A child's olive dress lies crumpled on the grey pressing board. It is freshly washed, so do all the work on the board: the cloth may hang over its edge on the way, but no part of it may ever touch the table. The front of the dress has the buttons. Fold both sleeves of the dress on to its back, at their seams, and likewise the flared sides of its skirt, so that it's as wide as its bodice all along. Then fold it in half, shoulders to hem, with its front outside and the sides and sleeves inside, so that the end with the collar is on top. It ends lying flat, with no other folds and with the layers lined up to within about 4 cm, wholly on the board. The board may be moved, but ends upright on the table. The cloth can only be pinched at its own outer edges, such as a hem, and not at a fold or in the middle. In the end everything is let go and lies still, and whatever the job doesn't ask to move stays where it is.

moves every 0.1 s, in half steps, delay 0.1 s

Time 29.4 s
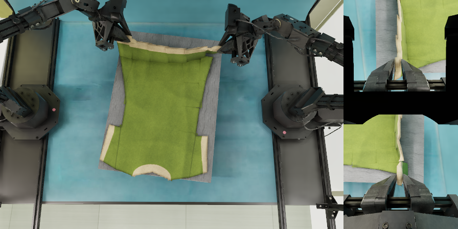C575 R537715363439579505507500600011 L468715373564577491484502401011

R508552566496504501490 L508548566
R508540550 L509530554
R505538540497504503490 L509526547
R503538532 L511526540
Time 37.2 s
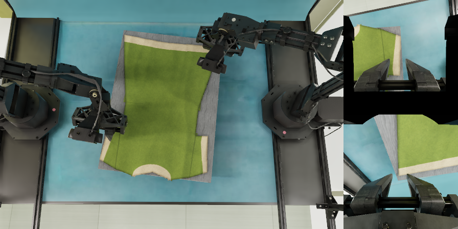C575 R540728370507598516406501534033 L448727291493589454402502519034

L493510481502510501500
L495510489502506501500
L498508492
L498508494
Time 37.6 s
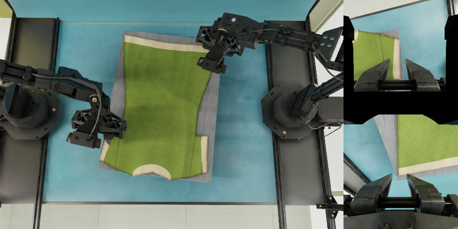C575 R540728370507598517406501534033 L447727289492589455403502523034

L499508496
L497508497
L497506497
L497504497
L499504496
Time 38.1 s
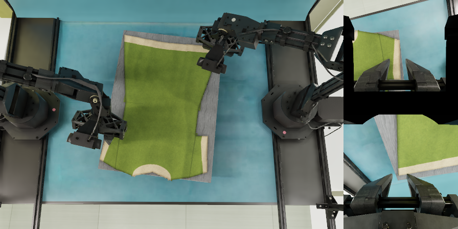C575 R540728370507598517406501534033 L447728289491589455403502523034

hold
hold
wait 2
R501512496496502501500 L499514498496502501500
R500524494 L499526498494504502500
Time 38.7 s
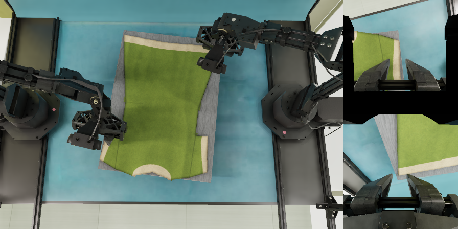C575 R540728370507598517406501534033 L447728288490589455403501524034

R505530495494502502500 L497530497492502502500
R509534493 L494532500493500504500
R511530495 L492528502495500505500
R512528497 L493526504497498505500
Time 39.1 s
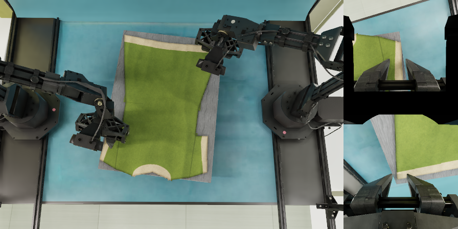C575 R539731370505599515406499533033 L448732287489587452404503526034

R512526499 L490524503
R512526499495504497500 L491524505
R512526499 L491522505
R513522501 L491518505
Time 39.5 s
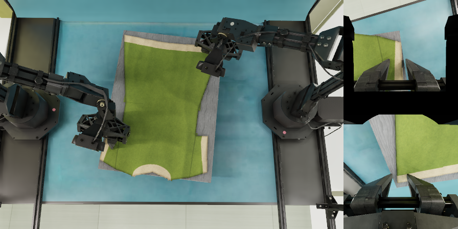C575 R539734369504599514406499533033 L448735287490587452404503526034

R511516501 L491514505
R513514501 L487514506
R513512501499502496466 L487514506499500504466
R513512501499502496466 L487514506500500506466
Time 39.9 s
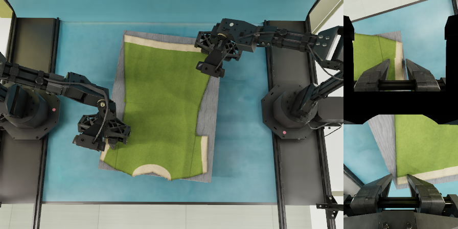C575 R539735369504599514406500533026 L449735286490587451404504526027

R511510501499504496481 L488514508502500506480
R509508502498502499490 L488512510502500506489
R509508502499502498490 L488512508502500506489
R507506502499502498490 L488512508502500506489
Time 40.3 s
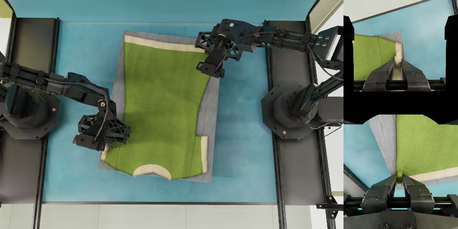C575 R540735369505599514406500533011 L449735286490586450404504526012

R506506500 L490512509
R506506500 L488512508
R506506500 L488512508
R504504501 L490512509
R504504501 L490512509
R506506500 L490512507
R506506500 L488514510
R504504501 L488512510
R504504501 L490512507
R504504501 L490512507
R506506500 L490512509
R504504501 L490512509
R504504501 L490512507
R501468502509498487507 L494472508499498517507
R494432502518494474500 L502432506495496528500
R473422501518488466500 L518424503496494537500
